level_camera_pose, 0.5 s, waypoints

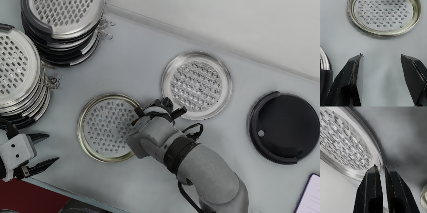R 12 975 178, 22 82 52, -78 46 -41, 7. L -220 948 82, 72 59 35, 45 -1 -89, 44. Camera 991, 0 98 17, 100 0 0
R503744294522582552422546459007 L445737270572559535545499411044

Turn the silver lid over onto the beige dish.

R503737293520584550419543461000
